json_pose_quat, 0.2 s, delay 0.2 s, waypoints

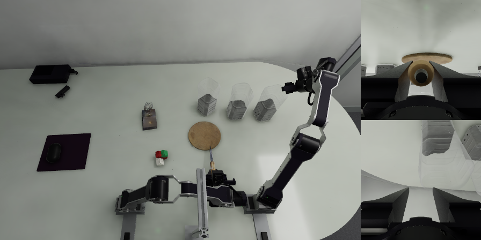R 486 -466 252, 58 9 -81, -17 99 -1, 44. L 141 -95 62, 79 1 -61, -1 100 0, 24. Camera -127 41 989, 51 2 -86, 0 -100 -2
{"right": {"position": [0.486, -0.466, 0.252], "rotation": [0.308, -0.081, 0.948, 0.021], "gripper": 0.044}, "left": {"position": [0.141, -0.095, 0.062], "rotation": [0.441, -0.005, 0.898, 0.001], "gripper": 0.024}}

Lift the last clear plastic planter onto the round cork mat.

{"right": {"position": [0.493, -0.465, 0.239], "rotation": [0.310, -0.076, 0.947, 0.020]}, "left": {"rotation": [0.442, -0.004, 0.897, 0.003], "gripper": 0.000}}
